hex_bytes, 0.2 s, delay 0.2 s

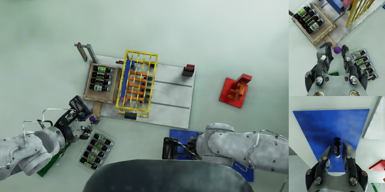R 169 1009 62, -10 99 1, 10 0 99, 31. L -173 972 160, 56 67 49, 66 1 -75, 25. Camera 1028, 0 97 24, 100 0 0

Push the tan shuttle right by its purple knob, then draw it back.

800800800800800800BF781C83481A7FB835801CEF
